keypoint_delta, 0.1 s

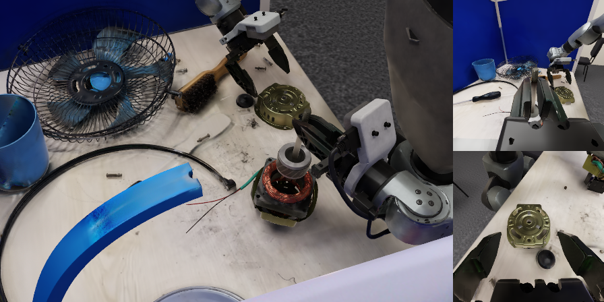R 75 617 706, 56 64 -53, -69 0 -73, 81. L 94 464 451, -63 -2 78, 78 4 63, 8. Camera 668, 0 75 66, 100 0 0

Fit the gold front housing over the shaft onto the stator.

R500500500503500503497500497 L499508499494500497506501506
